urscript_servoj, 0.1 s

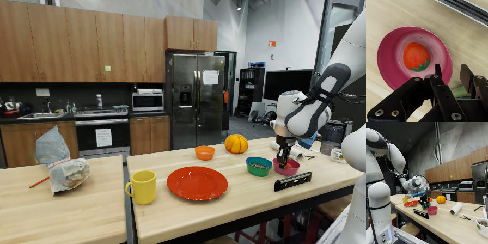R joints -23 -17 -7 -167 -30 158 -12, 322 -177 62, 5 -21 -98, -18 96 -22, 32. Camera -28 661 450, 78 -58 -24, -60 -80 0
servoj([-0.3935, -0.2898, -0.1150, -2.9099, -0.5265, 2.7538, -0.2090])
rq_move(163)

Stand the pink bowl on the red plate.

servoj([-0.4341, -0.1701, -0.1018, -2.8836, -0.5955, 2.8331, -0.1535])
rq_move(171)
